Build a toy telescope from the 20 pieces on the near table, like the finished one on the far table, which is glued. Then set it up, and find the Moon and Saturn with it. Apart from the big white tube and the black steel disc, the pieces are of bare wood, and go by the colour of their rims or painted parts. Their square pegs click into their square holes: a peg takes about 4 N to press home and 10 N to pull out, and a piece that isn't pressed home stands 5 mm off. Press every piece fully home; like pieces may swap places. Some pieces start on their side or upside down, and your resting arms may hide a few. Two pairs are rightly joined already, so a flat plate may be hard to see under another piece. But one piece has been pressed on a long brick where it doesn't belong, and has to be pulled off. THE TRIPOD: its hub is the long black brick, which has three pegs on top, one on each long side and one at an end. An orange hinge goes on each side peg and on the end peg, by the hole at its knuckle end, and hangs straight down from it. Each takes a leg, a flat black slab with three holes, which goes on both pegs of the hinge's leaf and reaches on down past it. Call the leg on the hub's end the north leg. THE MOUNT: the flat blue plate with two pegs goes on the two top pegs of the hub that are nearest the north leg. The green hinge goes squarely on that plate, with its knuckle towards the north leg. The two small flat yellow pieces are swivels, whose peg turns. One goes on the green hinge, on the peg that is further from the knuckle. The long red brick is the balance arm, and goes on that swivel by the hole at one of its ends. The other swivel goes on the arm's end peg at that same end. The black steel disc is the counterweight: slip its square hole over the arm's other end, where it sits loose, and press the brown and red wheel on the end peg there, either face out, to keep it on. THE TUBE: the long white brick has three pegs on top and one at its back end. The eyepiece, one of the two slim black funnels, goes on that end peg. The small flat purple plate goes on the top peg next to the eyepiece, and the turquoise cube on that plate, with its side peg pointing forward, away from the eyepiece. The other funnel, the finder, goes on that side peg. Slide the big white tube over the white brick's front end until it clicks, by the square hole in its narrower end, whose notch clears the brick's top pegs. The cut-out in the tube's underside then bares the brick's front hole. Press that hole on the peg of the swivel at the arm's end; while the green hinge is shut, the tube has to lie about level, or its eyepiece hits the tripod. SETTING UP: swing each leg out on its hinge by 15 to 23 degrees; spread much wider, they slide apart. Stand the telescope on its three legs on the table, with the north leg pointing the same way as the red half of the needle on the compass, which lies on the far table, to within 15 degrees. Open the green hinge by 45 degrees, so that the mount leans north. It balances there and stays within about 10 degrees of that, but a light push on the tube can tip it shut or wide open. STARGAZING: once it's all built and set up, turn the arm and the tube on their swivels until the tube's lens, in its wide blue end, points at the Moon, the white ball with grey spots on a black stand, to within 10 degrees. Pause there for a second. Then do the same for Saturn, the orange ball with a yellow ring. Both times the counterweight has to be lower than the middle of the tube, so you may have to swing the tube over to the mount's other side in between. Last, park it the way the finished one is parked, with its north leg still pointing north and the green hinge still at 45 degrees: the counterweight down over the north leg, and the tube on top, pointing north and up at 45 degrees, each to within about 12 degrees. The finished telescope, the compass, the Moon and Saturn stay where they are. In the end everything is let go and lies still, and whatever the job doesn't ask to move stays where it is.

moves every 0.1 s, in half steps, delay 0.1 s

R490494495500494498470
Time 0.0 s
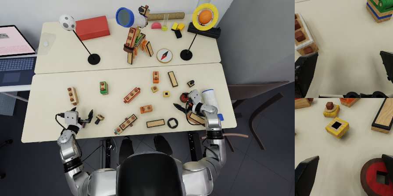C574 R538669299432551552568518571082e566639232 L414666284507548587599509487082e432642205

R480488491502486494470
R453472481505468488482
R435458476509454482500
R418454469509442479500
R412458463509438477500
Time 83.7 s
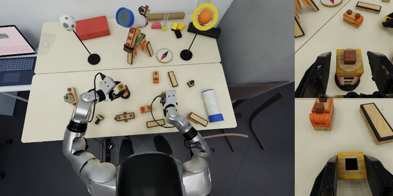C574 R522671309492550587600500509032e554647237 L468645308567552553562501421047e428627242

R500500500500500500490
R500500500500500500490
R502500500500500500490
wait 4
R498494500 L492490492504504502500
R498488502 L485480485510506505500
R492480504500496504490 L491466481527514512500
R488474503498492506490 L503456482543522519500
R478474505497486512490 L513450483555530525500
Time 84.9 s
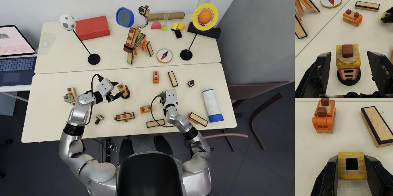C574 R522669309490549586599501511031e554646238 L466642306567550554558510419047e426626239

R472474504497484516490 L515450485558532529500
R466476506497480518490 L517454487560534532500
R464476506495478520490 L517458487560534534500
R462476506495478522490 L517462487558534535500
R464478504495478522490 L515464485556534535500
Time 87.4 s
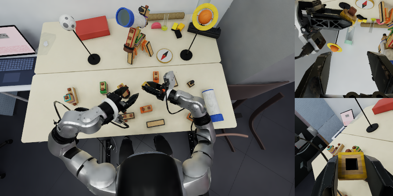C574 R492625303409506541536559572031e557635252 L484611290559544568420519557047e426613245

R497434480504480526490 L512494493551502547500
R499436480505480524490 L514496493553500547500
R501444482503482520490 L512500495550498543500
R503452484503486518490 L512502497544496539500
R505464490501490514490e488502507 L510504503536496530500
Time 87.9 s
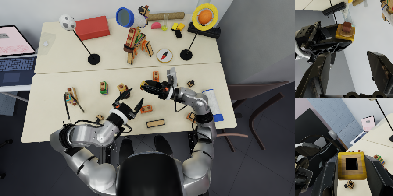C574 R492613298404490527516560578031e556633254 L488608287549531582424468557047e428610249

R504472492501494510490e486504507 L510506507531496526500
R504480496502496506490 L505508512521496517500
R504486500 L505506516513496513500
R500490500 L501506514506494506500
R500492500 L499504512502494504500
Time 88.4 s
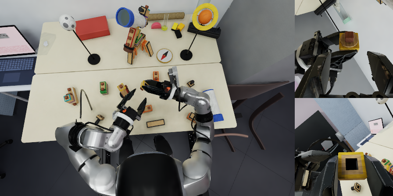C574 R492609297404485523510560579031e555633255 L491609287545522587431447549047e431610253

R502494502 L495502510
R502494502 L498502508
R500494500 L498502508
R500494500 L498504508
R500494500 L498502506
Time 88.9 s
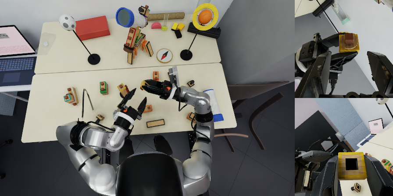C574 R492609297404485524510560580031e555633255 L491609288543522587431446548047e432610253

R500496500 L498500504
hold
hold
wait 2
L509506521
L520512541
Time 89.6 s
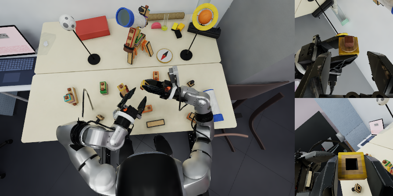C574 R492608297404484523509560579031e555633255 L491609289543522588430446547047e433610254

L521514547
L514510543
L504504528
L503502518
L502500508502500500492
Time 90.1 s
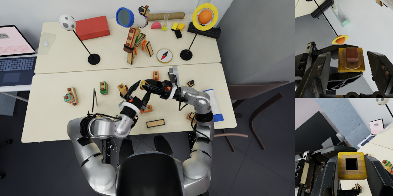C574 R492608297404484523509560579031e555633255 L495612297543522588430447548047e437614257

L502500502500502500492
L500500500500502500495
hold
hold
L500496498
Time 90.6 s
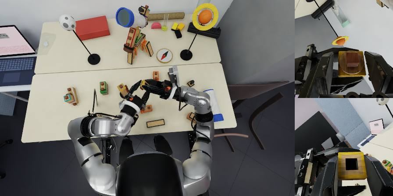C574 R492608297404484523509560579031e555633255 L495612298543523587430447548040e437615257

L500496498502500500480
L500498498502500500480
L502498498500502500488
L500498498500500500489
L500500500500500500490
L502500498500500500490
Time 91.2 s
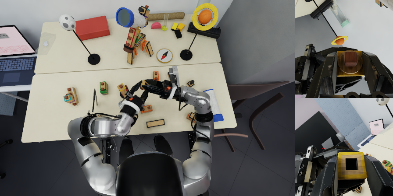C574 R492608297404484523509560579031e555633255 L494612298543522588430447548030e437615257

hold
hold
hold
hold
R500500500500500500518
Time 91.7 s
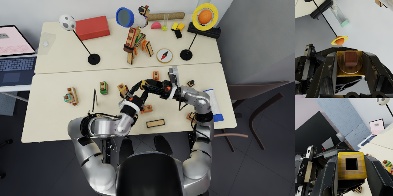C574 R492608297404484523509560580031e555633255 L494612298542522588430447547030e437615257

R500500500500500500518
R500502500500500500513
hold
hold
hold
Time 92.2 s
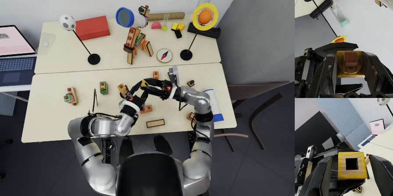C574 R492608297404483523509560580048e555633255 L495612298542522588430447547030e437615257

hold
R516504497 L492500498498502494490
R534506494 L486498497497504490490
R547506489 L472490496495504480490
R549502485 L464482494496504474490
R537500486 L456480491494504466490
R525498491 L456476491494506462490
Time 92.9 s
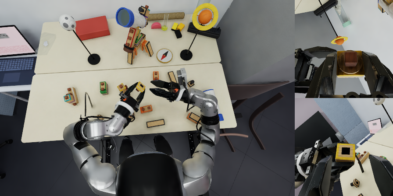C574 R501610295404484524510560579048e559633251 L489613296549523584425462554031e431620249

R510496495 L446474491491508449490
R504498498e492506502 L436472490489510441490
Re490508503 L428470492488508433490
L426466496490506431490
L428474498488506431490
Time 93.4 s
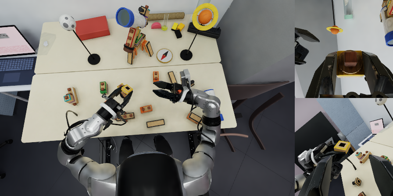C574 R502610294404483523508560580048e560634251 L476612294561511578421505561031e425630232

L432482496486506433490
L438490496484506433490
L440494497482506431490
L444500499480504431490
L446504499480504431490
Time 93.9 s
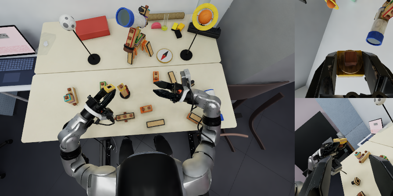C574 R502610294404484523509560579048e560634251 L464611294563491577434547559031e427638223

L452508499480504431490
L452510499478502431490
L456512501478500431490
L458514504478498431490
L461518508478498431490
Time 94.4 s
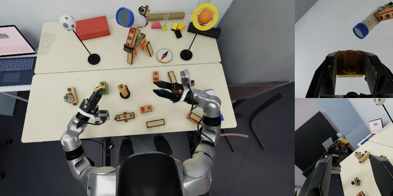C574 R502610294404484523509560580048e559634251 L453614295553473580468581549031e431643219

Re492506504 L465520508476498432490
Re490506503 L469524510476498432490
L471524510474496432490
L473528514474494432490
L477528515474492432490
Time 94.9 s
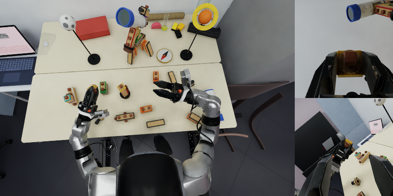C574 R502610294404483523509560580048e558634251 L444619298531466589512594532031e438649217

L483528517474492434490
L485528517472492434490
L487530519472490436490
L491530521472490436490
L495534524470490438490
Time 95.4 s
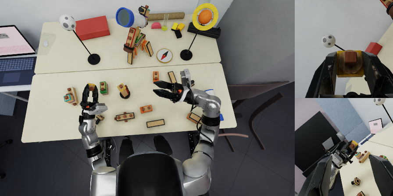C574 R502610295404484523509560579048e558634251 L437627303505477597555582517031e447653218

L495536526467490440490
L496538528467488440490
L498540530465488442490
L502544530463488442490
L502548530461486444490
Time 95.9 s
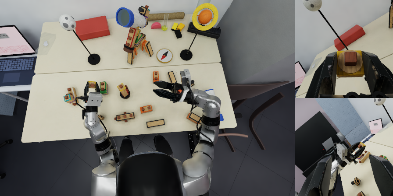C574 R502610294404484523509560579048e558634251 L434635310488502599586551509031e454654228

L504554532459486446490
L504558536457486447490
L506562534459488452490
L506562532461488456490
L507566524468492466490
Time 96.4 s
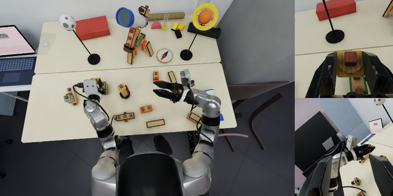C574 R502610294404483523509560579048e558634251 L434645318485536592599514510031e457649243

L507566520475494475490
L507550512487498487490
L511528511
L510504509504504502490
L510494507506504504490
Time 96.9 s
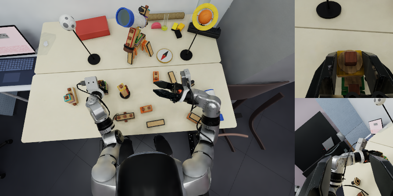C574 R502610294404483523509560579048e558634251 L434658320487552584599499516031e459646247

L508490506504504504490
L510488507504504504490
L508486506504504504490
L508486506504504504490
L508486506504506504490
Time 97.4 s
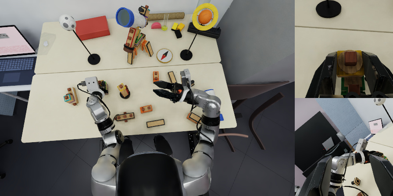C574 R502610294404483523509560579048e558634251 L434659321487552585599499516031e459647247

L506488504504504504490
L502492502
L502496500
hold
hold
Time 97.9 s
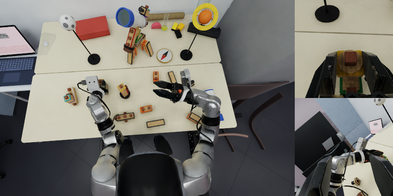C574 R502610294404483523509560579048e558634251 L434657321487550586599501514031e459647247

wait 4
L502504500
L504510498498502498490
L502512496
L500510494
L500508500
L502504508
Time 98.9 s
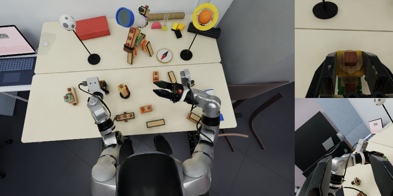C574 R502610294404483523509560579048e558634251 L435659320489551585599501513031e459647246

L498506504
L492508498
L494508496
L498508498
L500508498
